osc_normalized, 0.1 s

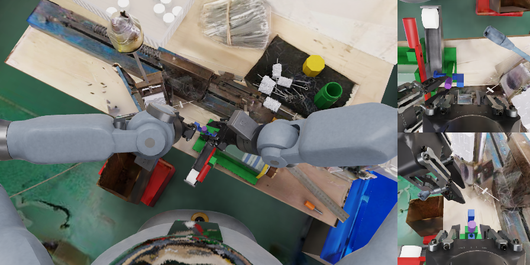R 381 -8 108, 28 55 -79, 89 -46 0, 35. L 389 43 148, 38 -20 -90, 46 89 0, 33. Camera 116 -6 1044, 27 2 -96, 7 -100 0

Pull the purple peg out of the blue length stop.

[-0.001, 0.004, -0.002, 0.001, 0.004, 0.004, 0.92, 0.000, -0.002, 0.002, 0.000, 0.000, 0.000, 0.39]
